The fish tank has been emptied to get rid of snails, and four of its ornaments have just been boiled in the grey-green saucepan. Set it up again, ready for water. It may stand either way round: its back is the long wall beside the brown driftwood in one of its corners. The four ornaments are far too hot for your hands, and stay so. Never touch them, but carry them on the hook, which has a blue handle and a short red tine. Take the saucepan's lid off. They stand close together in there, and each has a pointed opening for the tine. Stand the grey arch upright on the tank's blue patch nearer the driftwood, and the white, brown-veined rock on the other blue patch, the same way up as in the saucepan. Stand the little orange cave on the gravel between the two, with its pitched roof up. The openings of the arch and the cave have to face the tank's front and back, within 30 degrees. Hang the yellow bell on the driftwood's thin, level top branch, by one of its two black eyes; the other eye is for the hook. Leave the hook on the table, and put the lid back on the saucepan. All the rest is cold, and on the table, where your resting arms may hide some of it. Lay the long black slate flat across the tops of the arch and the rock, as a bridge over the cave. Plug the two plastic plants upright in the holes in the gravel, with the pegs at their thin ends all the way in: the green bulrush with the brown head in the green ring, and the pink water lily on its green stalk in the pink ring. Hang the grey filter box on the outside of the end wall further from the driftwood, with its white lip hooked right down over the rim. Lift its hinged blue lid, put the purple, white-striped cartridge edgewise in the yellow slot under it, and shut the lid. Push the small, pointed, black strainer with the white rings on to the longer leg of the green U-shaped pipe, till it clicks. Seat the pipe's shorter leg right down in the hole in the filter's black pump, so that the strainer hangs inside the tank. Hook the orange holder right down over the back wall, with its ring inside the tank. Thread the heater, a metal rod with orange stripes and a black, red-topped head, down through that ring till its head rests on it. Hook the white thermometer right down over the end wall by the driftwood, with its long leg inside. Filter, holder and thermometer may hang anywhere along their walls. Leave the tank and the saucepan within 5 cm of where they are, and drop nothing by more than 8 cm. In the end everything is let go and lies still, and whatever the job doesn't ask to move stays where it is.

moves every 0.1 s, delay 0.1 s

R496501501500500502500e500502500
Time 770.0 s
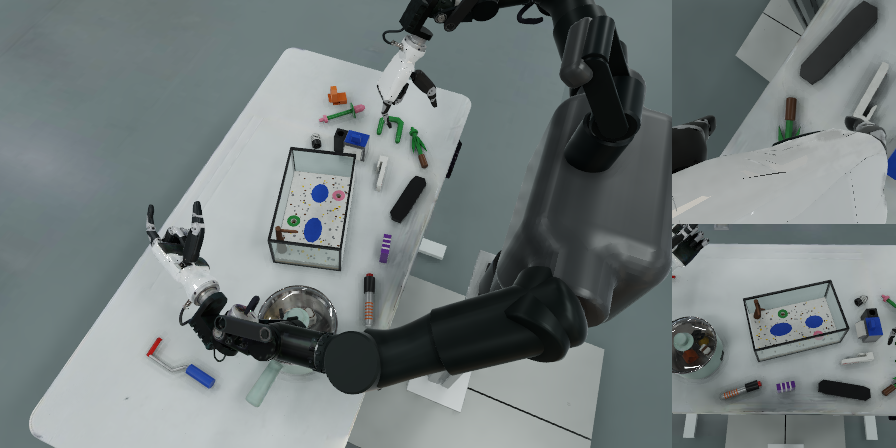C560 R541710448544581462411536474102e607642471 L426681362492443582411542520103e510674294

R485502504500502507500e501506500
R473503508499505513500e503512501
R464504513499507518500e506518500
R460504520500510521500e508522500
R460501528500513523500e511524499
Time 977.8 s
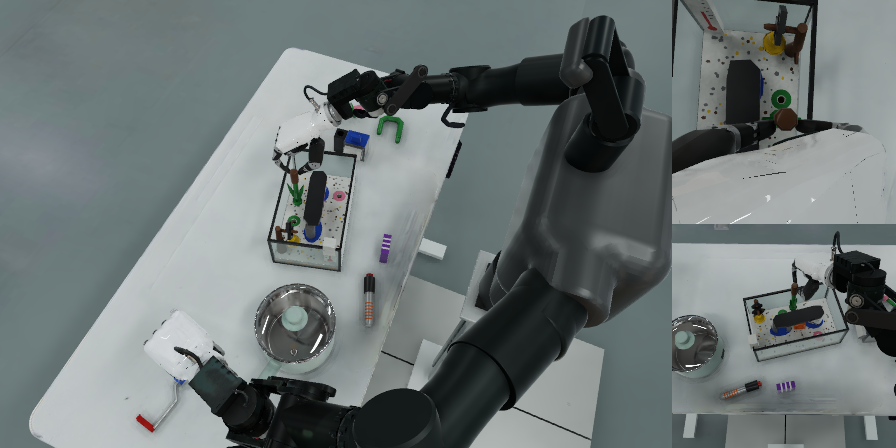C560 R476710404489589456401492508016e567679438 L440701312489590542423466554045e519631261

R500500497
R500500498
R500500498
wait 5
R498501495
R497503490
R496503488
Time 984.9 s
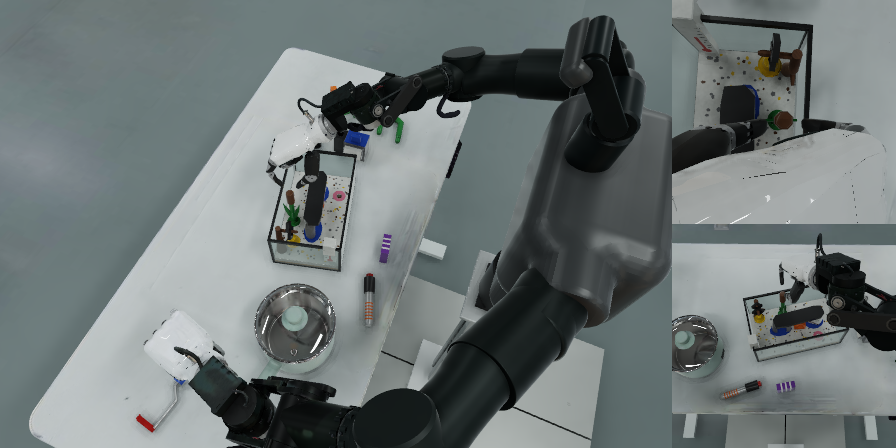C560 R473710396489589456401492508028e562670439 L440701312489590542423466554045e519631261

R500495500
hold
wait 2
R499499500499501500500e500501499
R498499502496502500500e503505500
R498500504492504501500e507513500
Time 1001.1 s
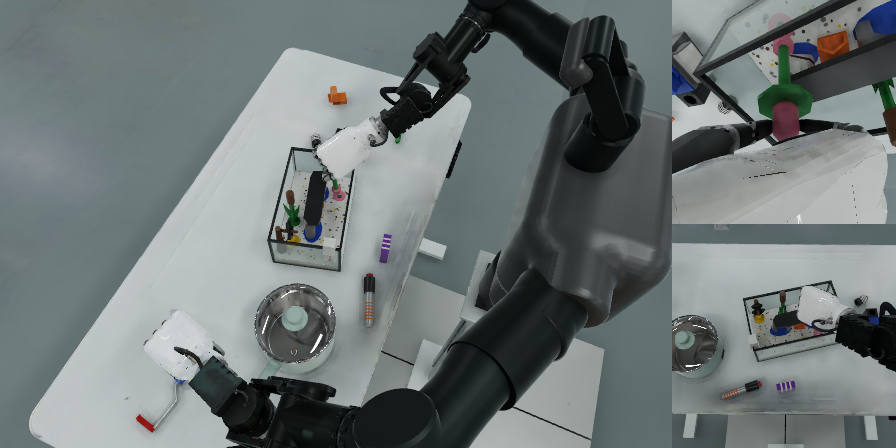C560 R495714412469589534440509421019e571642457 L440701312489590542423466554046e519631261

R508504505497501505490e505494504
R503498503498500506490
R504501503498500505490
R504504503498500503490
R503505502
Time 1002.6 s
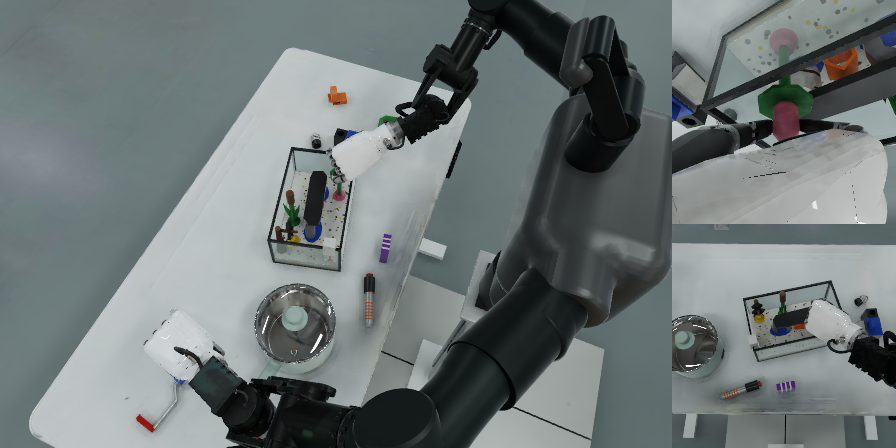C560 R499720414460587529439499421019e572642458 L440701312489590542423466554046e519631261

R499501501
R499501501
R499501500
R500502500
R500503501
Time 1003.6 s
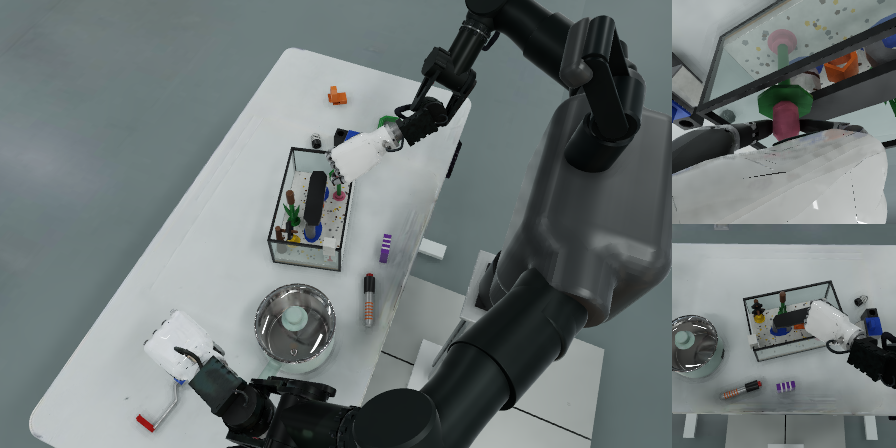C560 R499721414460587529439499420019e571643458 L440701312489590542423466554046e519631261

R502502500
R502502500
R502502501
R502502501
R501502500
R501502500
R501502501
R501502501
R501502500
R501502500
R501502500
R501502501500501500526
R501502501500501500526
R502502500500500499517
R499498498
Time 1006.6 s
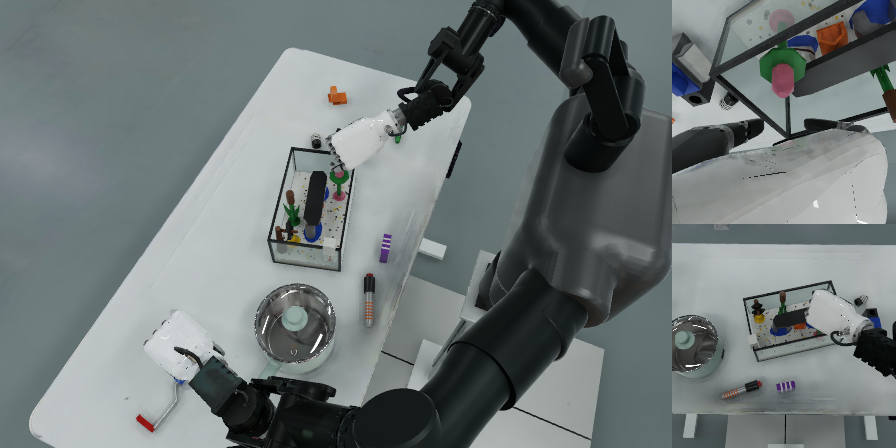C560 R499710414460587529439499421032e575635459 L440701312489590542423466554046e519631261

hold
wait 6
R499501500499501500500e500502501
R498501498497502500500e501507502
R498502497494504500500e503514504
R497504498491507499500e505521506
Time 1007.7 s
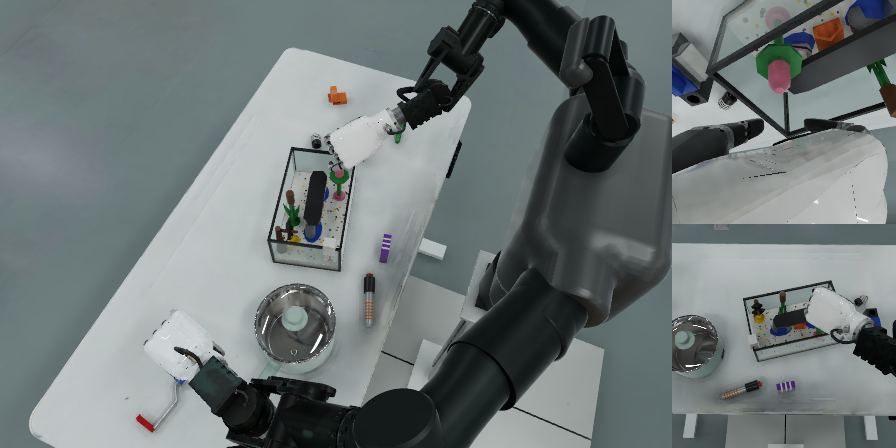C560 R498709413460587527438496422033e575637460 L440701312489590542423466554046e519631261

R497506501489510498500e507527507
R497508505488512497500e510532508
R498509511487514497500e514534507
R499512518486516496500e518536507
R501514525486518495500e521536506
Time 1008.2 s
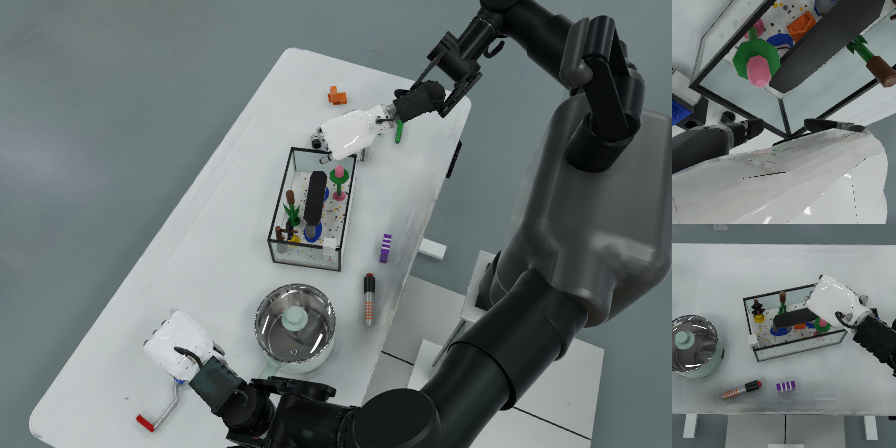C560 R494707415464592516424480438033e580650463 L440701312489590542423466554046e519631261

R505518532486520494500e524536504
R508521538486521494500e527534503
R512524542488520493500e528530501
R516524544489519493500e528526500
R519523542490518493500e528523499
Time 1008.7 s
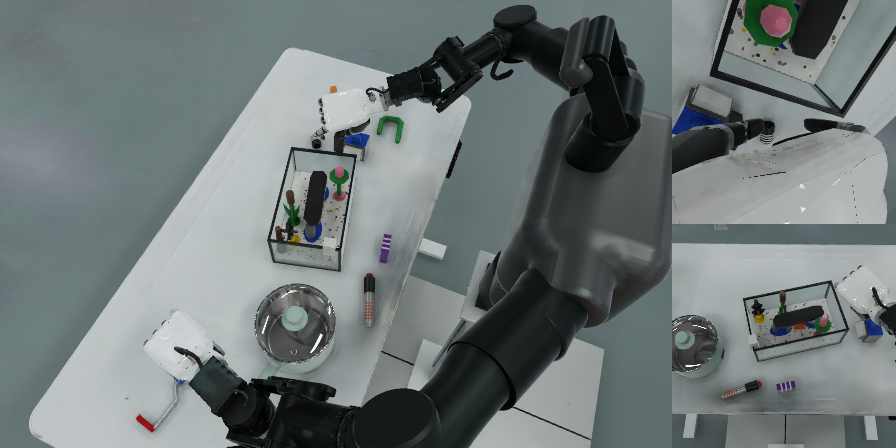C560 R496712433472596504407474473033e592666464 L440701312489590542423466554046e519631261

R521523539492517493500e525519498
R520521532494514494500e521514498
R516517525496510496500e516510498
R511511515498506497500e510506499
R506507506499502498500e505503499
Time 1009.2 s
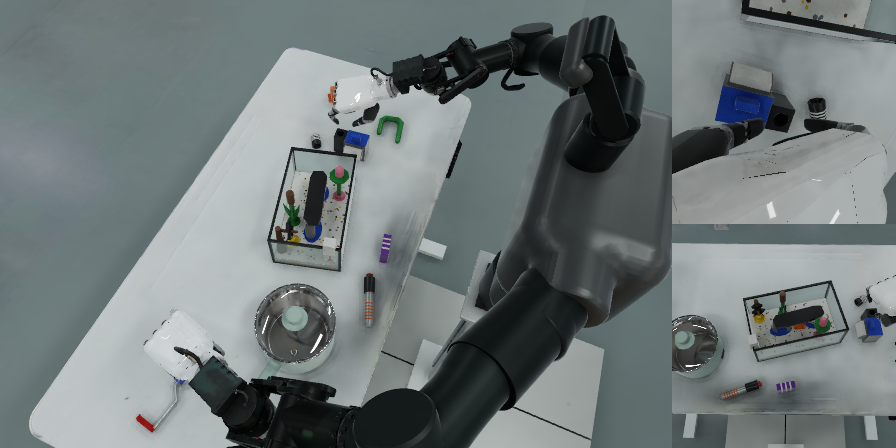C560 R504719449480598498402480499033e602673463 L440701312489590542423466554046e519631261

R502502502
R501502501
hold
hold
R499502503499503499500e499506497
R497506506496510497500e495517489
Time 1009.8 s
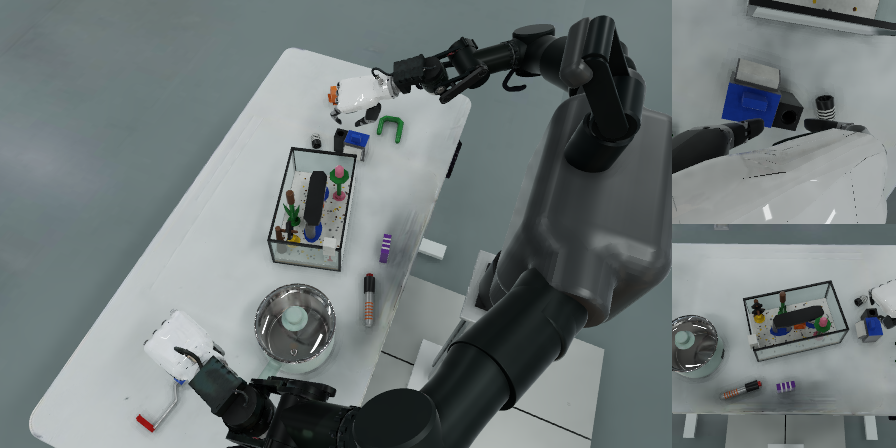C560 R505720450481598498402481501033e603675462 L440701312489590542423466554046e519631261

R499514507492516494500e491530478
R505524503488518491500e491536471
R511531499487516489500e493533470
R511525494489511491500e495523477
R506513493494504496500e498511488
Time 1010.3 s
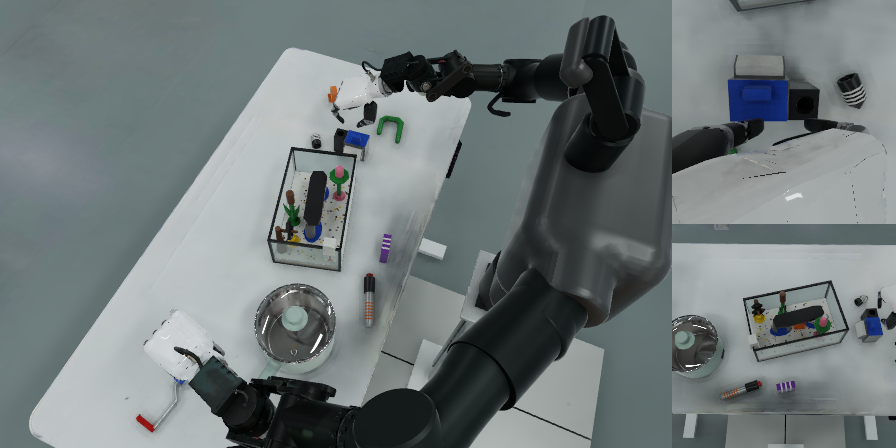C560 R507728456491599487405495529033e599687453 L440701312489590542423466554046e519631261

R501504495
R500502499
hold
hold
hold
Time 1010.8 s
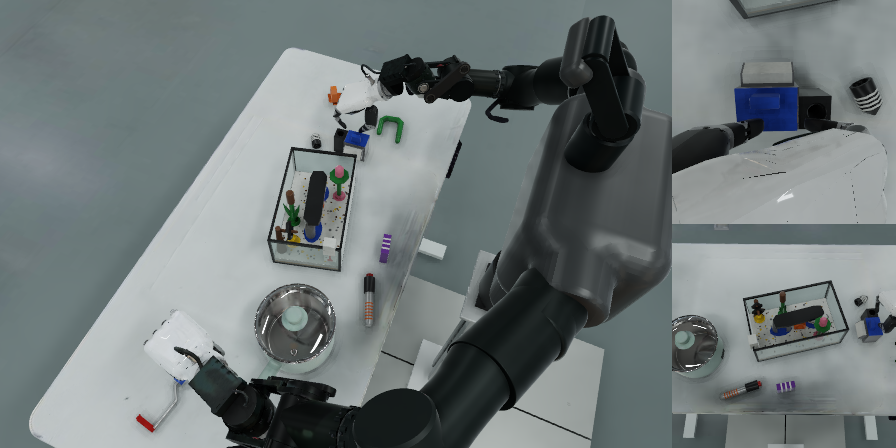C560 R507730454492598484405498531033e599689450 L440701312489590542423466554046e519631261

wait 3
R500500500500500500540
R500500500500500500540
R500500500500500500540
R500500500500500500531
R500500500500500500517
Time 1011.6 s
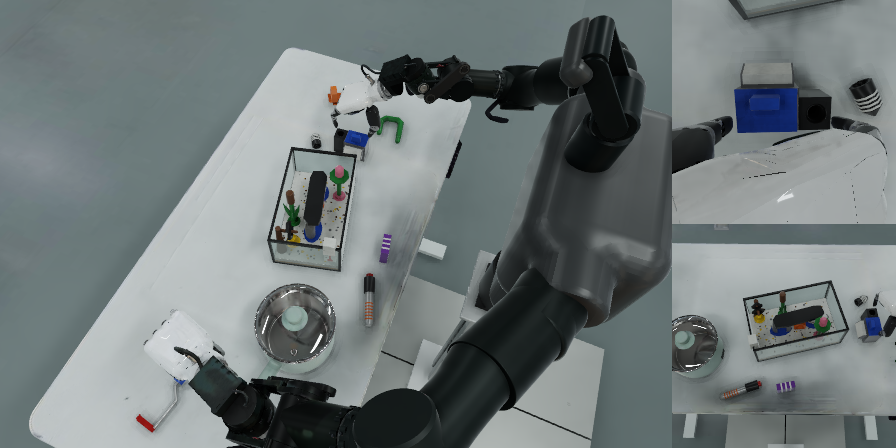C560 R507730454492598484405498531086e599689450 L440701312489590542423466554046e519631261

R500500500500500500506
hold
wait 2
R500504499
R500508499
R501510499
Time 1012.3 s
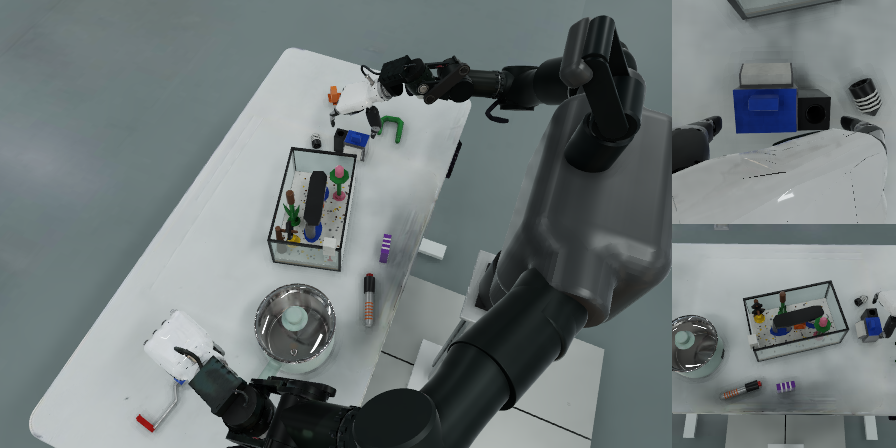C560 R507731454492598484405497531095e599689450 L440701312489590542423466554046e519631261

R501508500
R501506500
R500506499
R500506499
R500506499
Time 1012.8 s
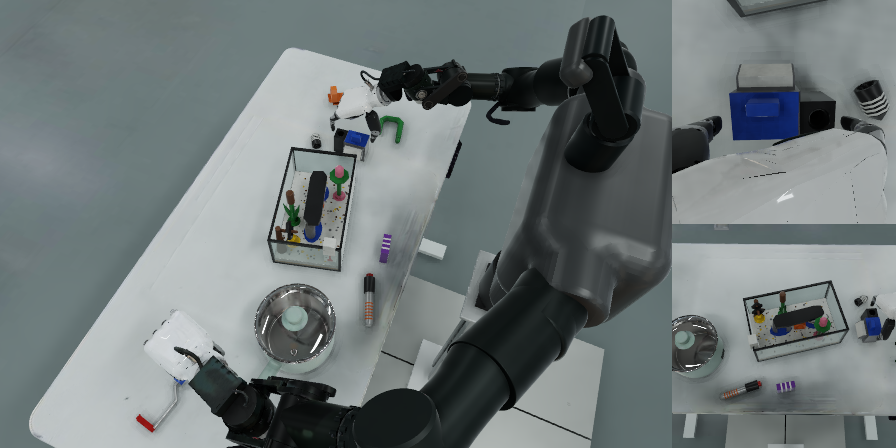C560 R507734454492598484405497531095e599690450 L440701312489590542423466554046e519631261

R501506500
R501505500
R501505500
R500504499
R500503499
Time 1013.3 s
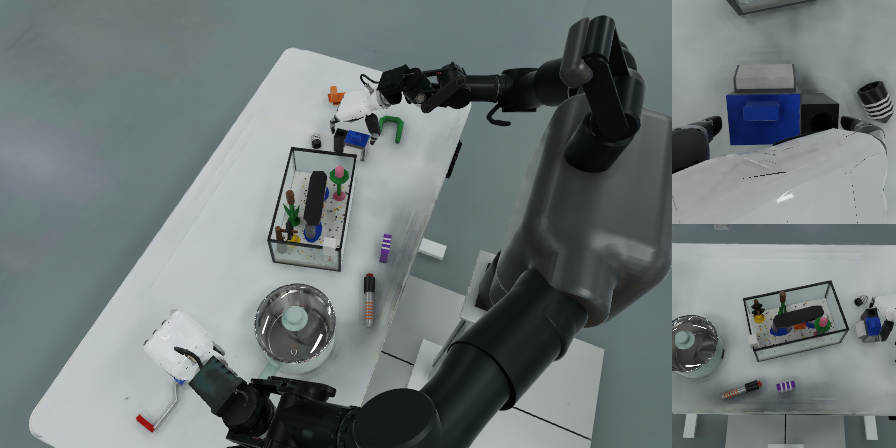C560 R507736454492598484405497531095e599690449 L440701312489590542423466554046e519631261

R500503500
R500503500
R501503500
R501503499
R501503499
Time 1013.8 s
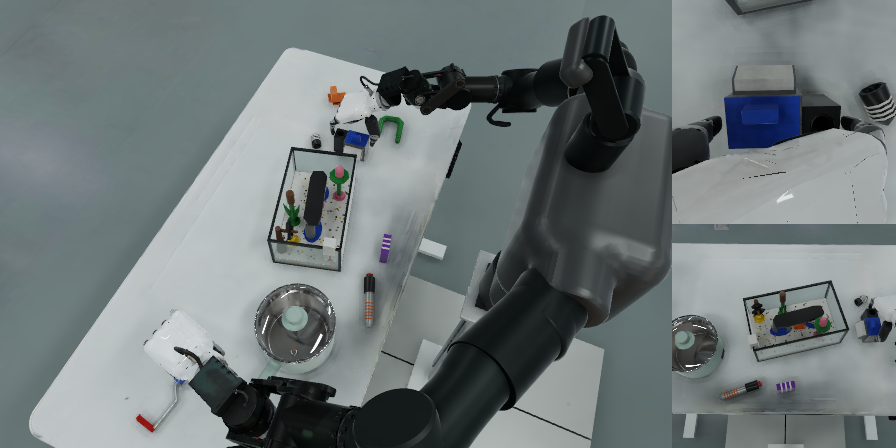C560 R507738454492598484405497531095e599690449 L440701312489590542423466554046e519631261

R500503499
R500503500
R500502500
R500502500
R500503500
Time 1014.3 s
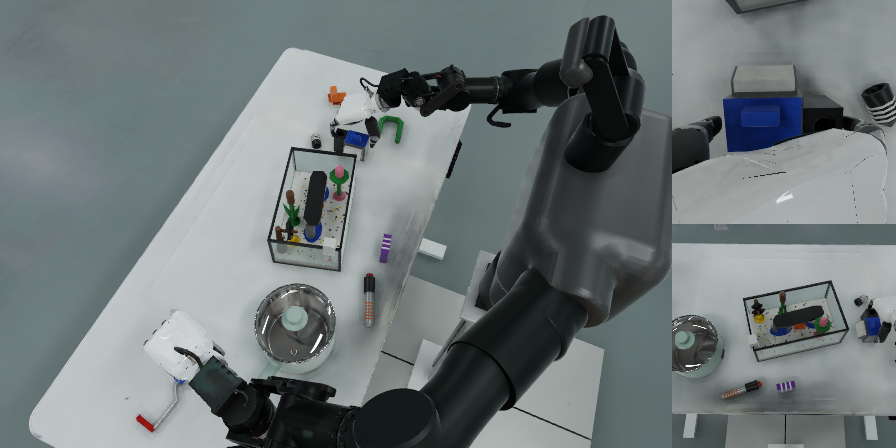C560 R507739454492598484405498531095e599691449 L440701312489590542423466554046e519631261

R500503499
R501503499
R501503500
R501502500500500500460
R500501500500500500460
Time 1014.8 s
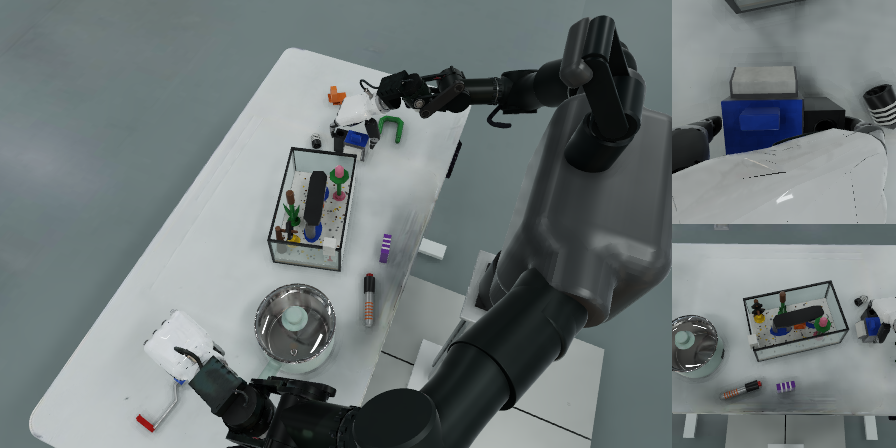C560 R507740454492598484405497531091e599691449 L440701312489590542423466554046e519631261

R501500500500500500460
R501500500500500500460
R500500500500500500460
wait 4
R497496500e496498501
R487486499e486493503
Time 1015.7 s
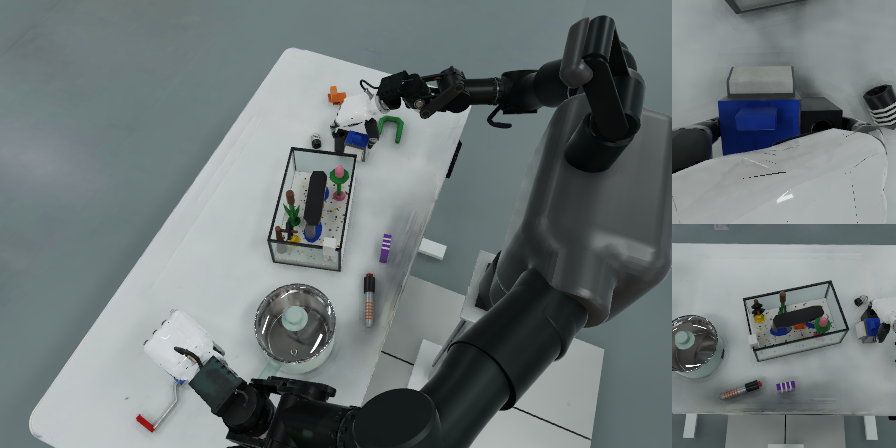C560 R507740453492598484405498531087e598690449 L440701312489590542423466554046e519631261

R475470498499499500490e473486505
R464453497e464478507
R460443494500498502490e459472507
R461437493500497503490e460468505
R466438492500497503490e465468503
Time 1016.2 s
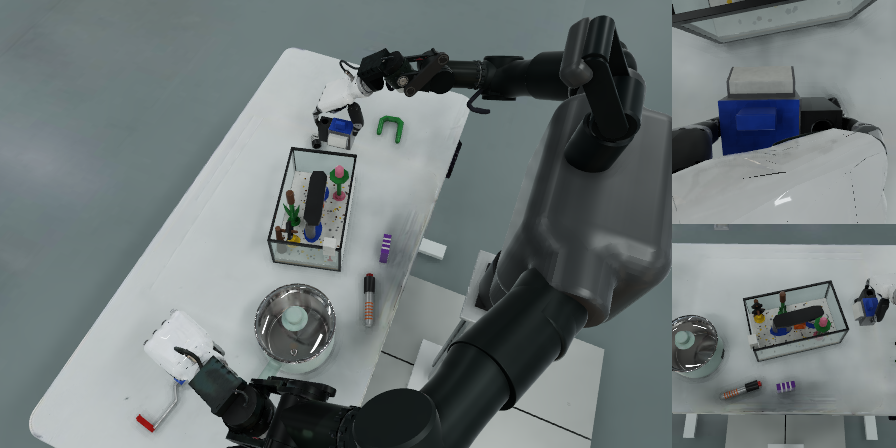C560 R495723451494598481405500530087e586682452 L440701312489590542423466554046e519631261

R475448492501497502490e473472501
R484465494501497502490e483481500
R492483497e493491500
R497494499
R499497500
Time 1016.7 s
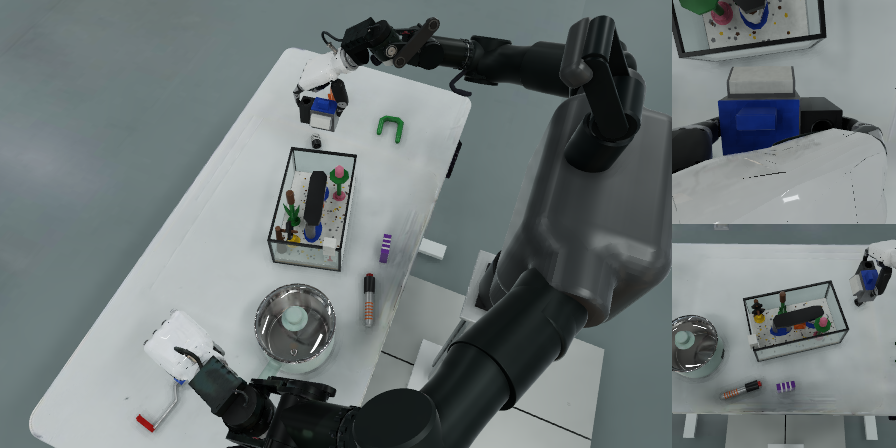C560 R487707449493598481404498526087e576673453 L440701312489590542423466554046e519631261

R499497500
R499498500
R499498500
hold
R500510490500497500490e501502500
R502532471499489499490e504505500
R505538466498487498490e505506500
R505521483499494499490e503504500
R501505497
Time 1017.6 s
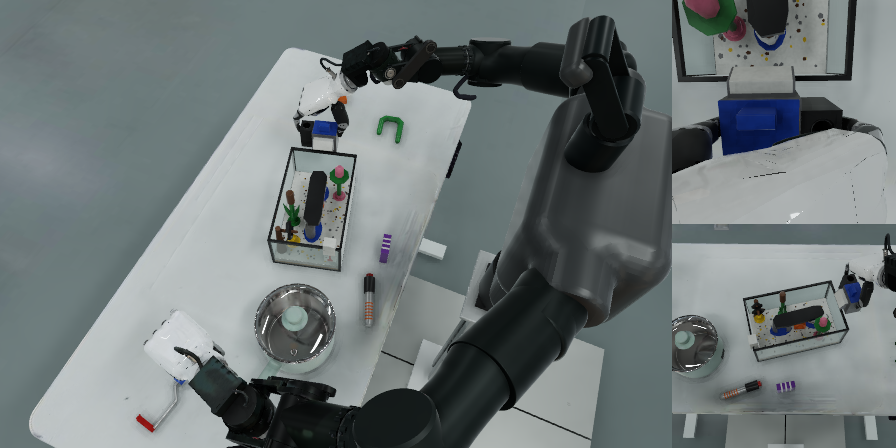C560 R487717440497598479401500514087e577674453 L440701312489590542423466554046e519631261

hold
hold
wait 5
R500502498
R499504497
R499505496499500500490
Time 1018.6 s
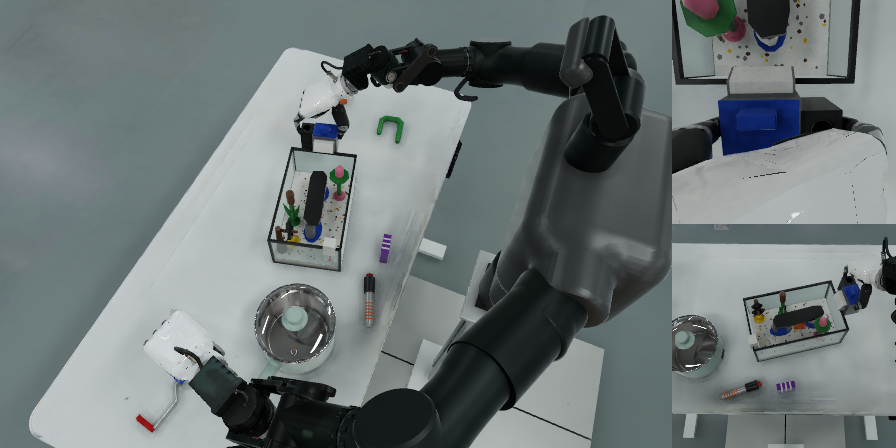C560 R487718439496598480401499514087e578674453 L440701312489590542423466554046e519631261

R500505496
R500506498
R500506498
R500505498
R500505498
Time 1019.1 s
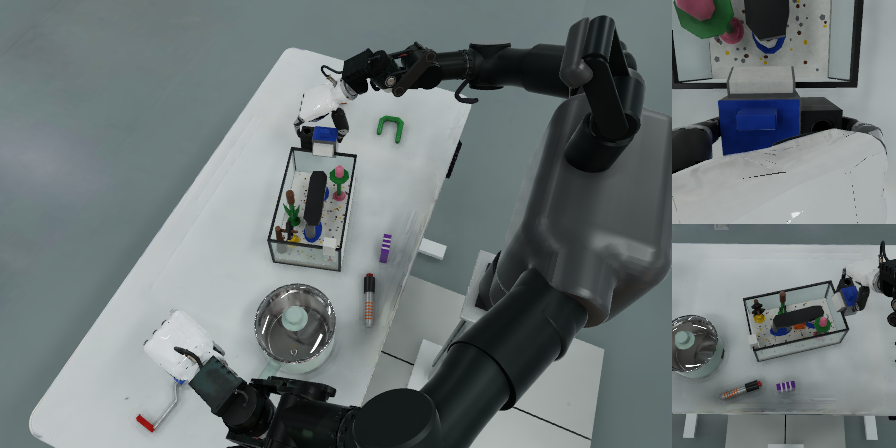C560 R487720439496598479401499514087e578675452 L440701312489590542423466554046e519631261

R500504498
R500504498
R500504499
R500504499e500497502
R500504500e500497502
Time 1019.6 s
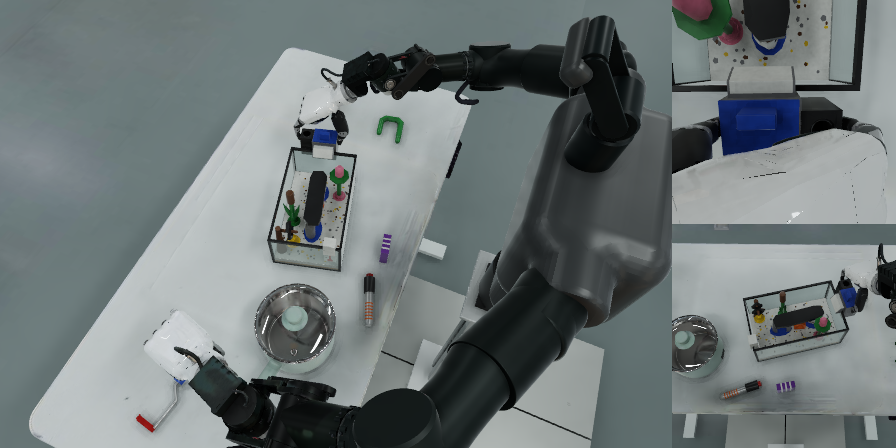C560 R487722438496598479401499514087e578675452 L440701312489590542423466554046e519631261

hold
R499500501
R499501500
R499502500
R499503501
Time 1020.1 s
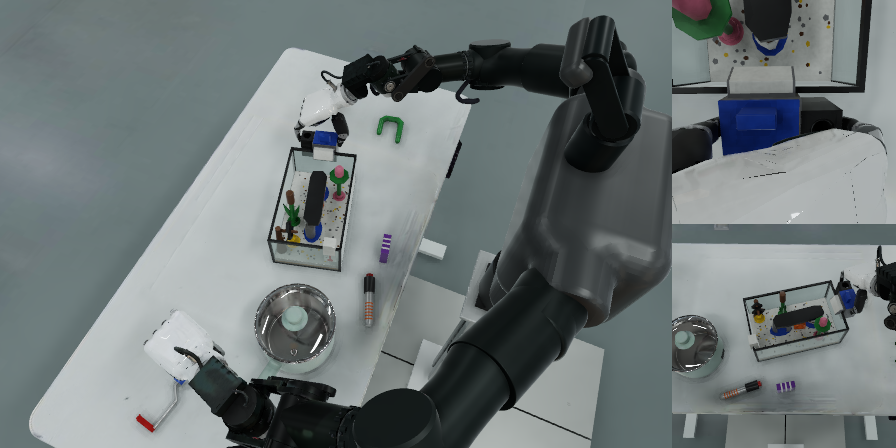C560 R487723438496598479401499514087e578675452 L440701312489590542423466554046e519631261

R500503500
R500504500
R500504500
R501503500
R501502500
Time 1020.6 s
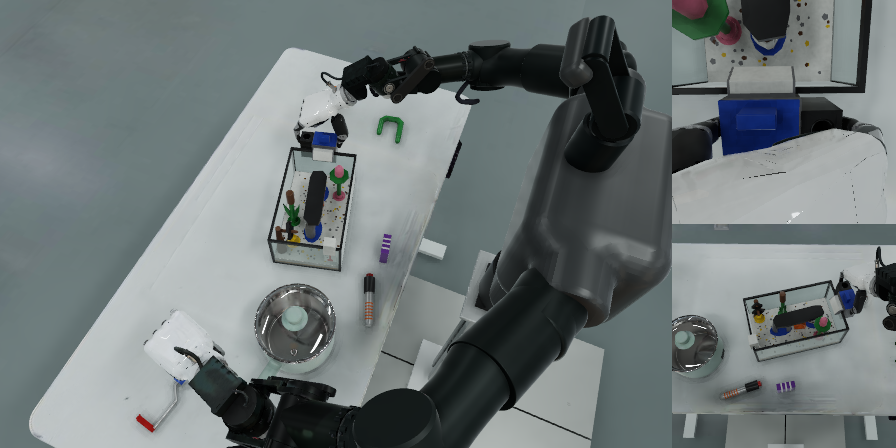C560 R487724438496598479401499514087e578675452 L440701312489590542423466554046e519631261

hold
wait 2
R500501500500500500521
R500501500500500500521
R500501500500500500517
R500500500499500500505
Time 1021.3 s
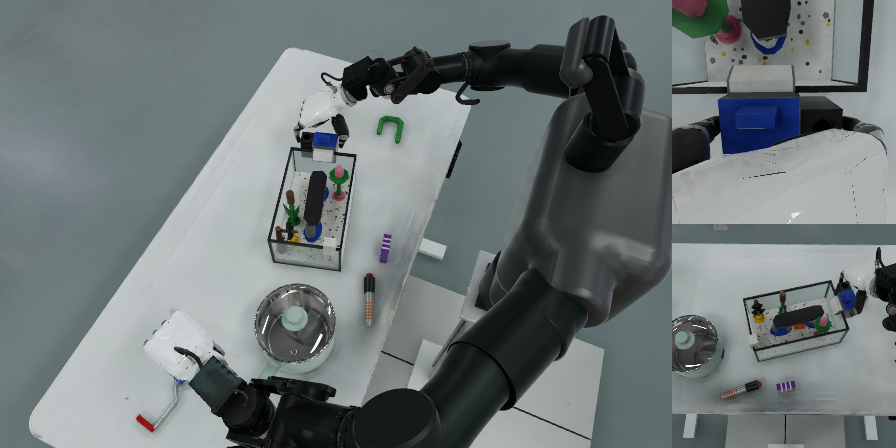C560 R487724438496598479401499514094e578675452 L440701312489590542423466554046e519631261

hold
hold
hold
R500494500
R500488500
R500484500
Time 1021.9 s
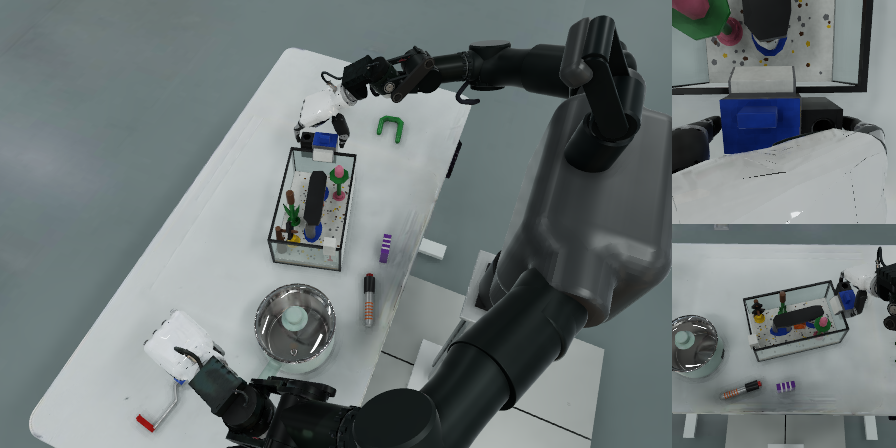C560 R487723438496597478401500514095e578675452 L440701312489590542423466554046e519631261

R499482500
R499488501
R499488500
R499486500
R498483500
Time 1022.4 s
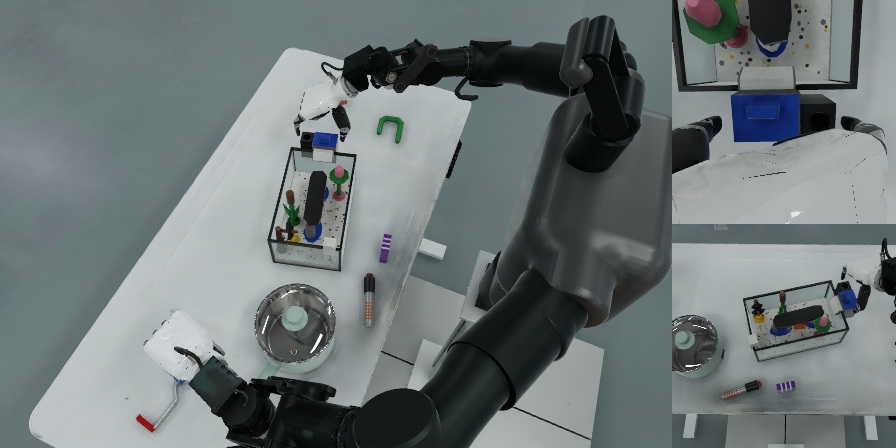C560 R487717438497597478401500514095e577673453 L440701312489590542423466554046e519631261

R499482500
R499487500e498489505
R499494500e498491504
R498495503
R499497501
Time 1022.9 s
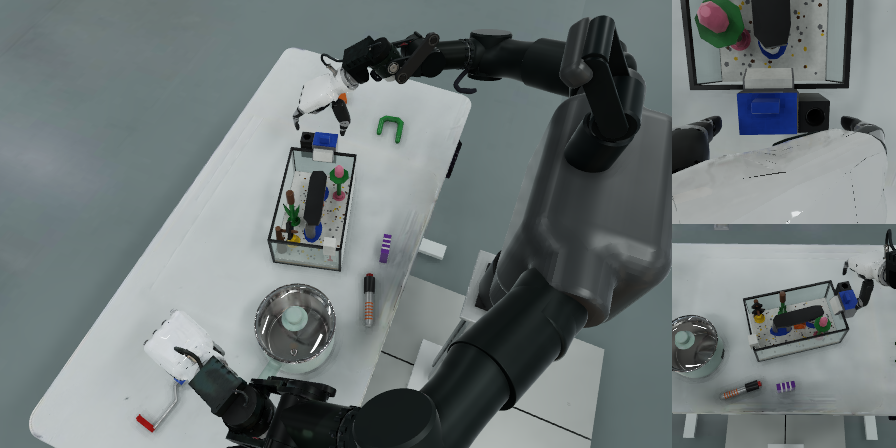C560 R487713438497597478401500514095e577670455 L440701312489590542423466554046e519631261

R499497500
R499497500
hold
hold
hold
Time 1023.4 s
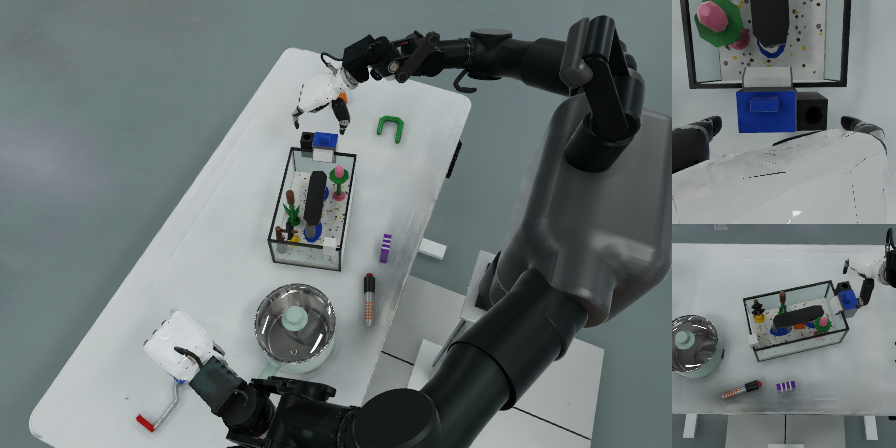C560 R487712438496598478401499514095e577670455 L440701312489590542423466554046e519631261

hold
R503495498503500500460
R506491497506499500460
R506491495505499501463
R505498495503500500485
R505506496501500498495e500495503
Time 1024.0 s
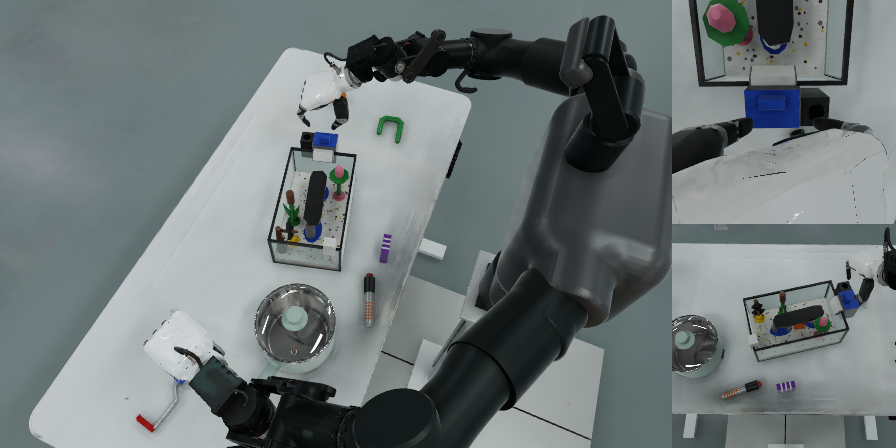C560 R489708437495599485401497514045e577670455 L440701312489590542423466554046e519631261

R505509494e500494503
R502502499
R503504498501500499500
R503507498
R502508498
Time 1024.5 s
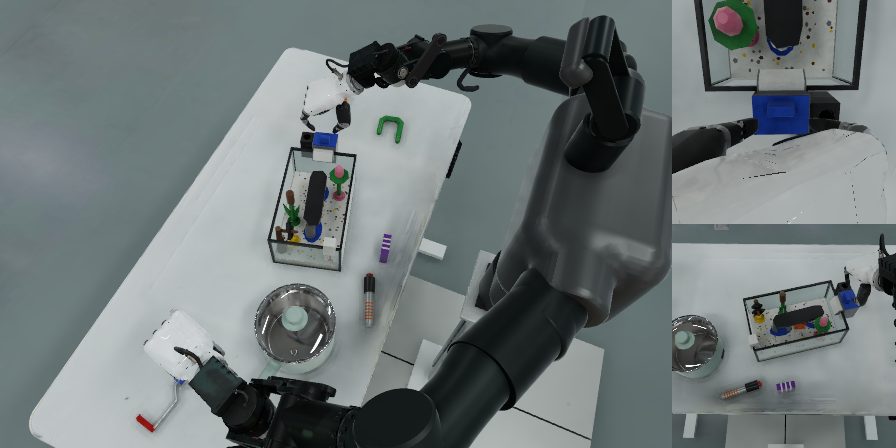C560 R490711436497599486401499513041e577669455 L440701312489590542423466554046e519631261

R501508498
R501507498e500495502
R501507498e500494503
R498501502
R499503501
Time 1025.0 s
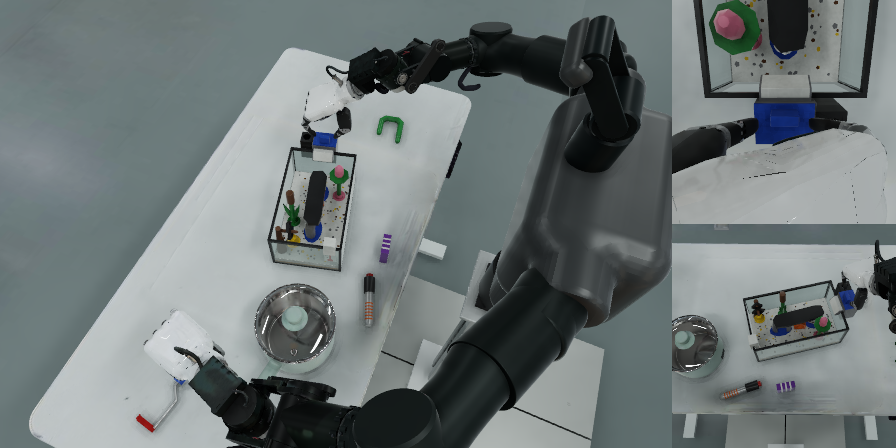C560 R491714435498599486401500513041e577668456 L440701312489590542423466554046e519631261

R500504500
R500504499
R501504499
R501504499
R501505499
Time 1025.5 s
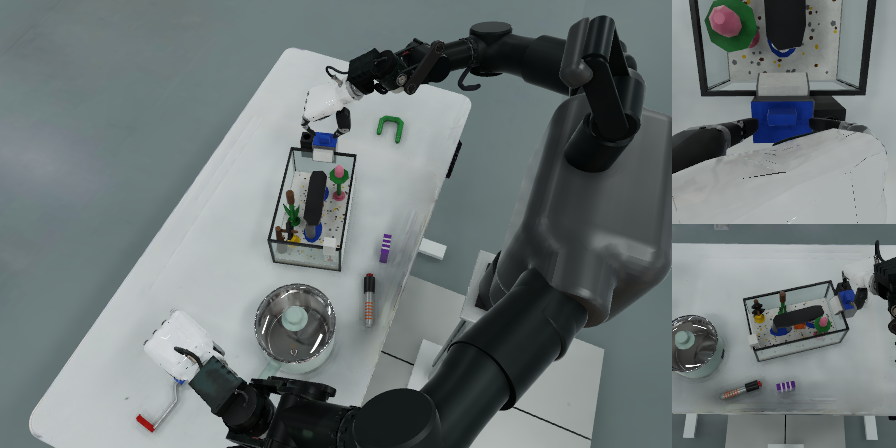C560 R490714435498599486401500513041e577668456 L440701312489590542423466554046e519631261

R501505499
R501506498
R501506498
R501506498
R501505499e500497501
